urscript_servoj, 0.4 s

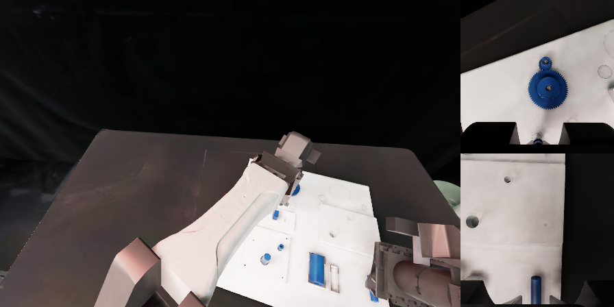R joints -6 77 44 -36 3 6, 244 -280 36, 35 -8 -93, -21 -98 0, 34. L joints -36 135 118 -40 0 0, 449 -74 44, 43 -32 -84, -58 -81 1, 10. Camera 192 55 550, 63 0 -78, 4 -100 2
servoj([-0.1018, 1.3451, 0.7711, -0.6289, 0.0442, 0.0972]) # right
rq_move(137) # right
servoj([-0.6238, 2.3640, 2.0564, -0.6999, 0.0044, -0.0044]) # left
rq_move(221) # left

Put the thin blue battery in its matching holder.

servoj([-0.0975, 1.3674, 0.7394, -0.5846, 0.0491, 0.1038]) # right
servoj([-0.6238, 2.3640, 2.0531, -0.6961, 0.0043, -0.0044]) # left
rq_move(255) # left
